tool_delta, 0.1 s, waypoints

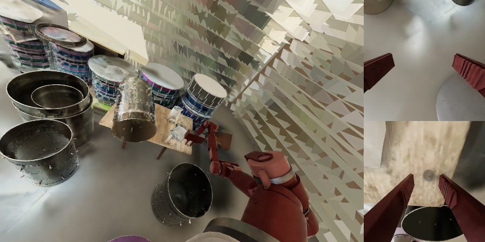R 460 828 660, 0 100 -1, 100 0 -3, 40. L -372 961 -211, -21 94 28, 74 -3 67, 92. Base. Head -48 55. Camera 854, 30 63 71, 90 -43 0

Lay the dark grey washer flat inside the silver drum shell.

R500500502499501500501 L500500500500500500500 B500500500 E501500
